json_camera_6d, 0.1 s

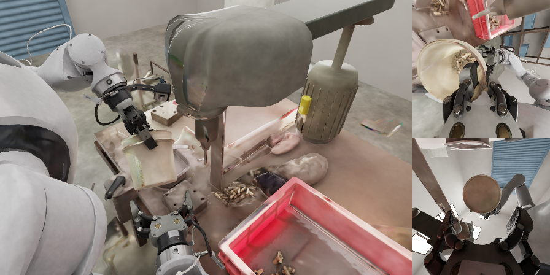R -108 138 640, -32 -58 75, -95 18 -26, 121. L -128 16 650, 58 81 1, 25 -16 -96, 10. Camera 687, 0 -77 -64
{"right": {"position": [-0.108, 0.138, 0.640], "rotation": [-0.016, 0.792, 0.611, -0.948, 0.182, -0.261], "gripper": 0.121}, "left": {"position": [-0.128, 0.016, 0.650], "rotation": [0.775, -0.559, 0.293, 0.247, -0.160, -0.956], "gripper": 0.010}}

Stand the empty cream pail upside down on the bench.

{"right": {"position": [-0.111, 0.128, 0.650], "rotation": [-0.016, 0.792, 0.611, -0.948, 0.182, -0.261], "gripper": 0.121}, "left": {"position": [-0.128, 0.016, 0.650], "rotation": [0.775, -0.560, 0.293, 0.247, -0.158, -0.956], "gripper": 0.000}}
